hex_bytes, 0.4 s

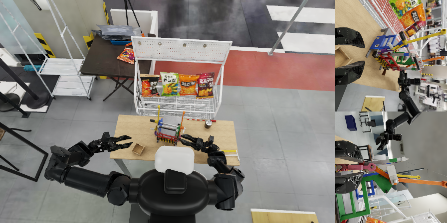R 128 1267 545, -94 -21 27, 24 16 96, 24. L -223 1216 498, 83 43 37, 40 0 -92, 34. Camera 1408, 2 85 52, 100 -3 0

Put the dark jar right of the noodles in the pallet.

80880B73F8087FE7FDBC8800800800800800800A3D
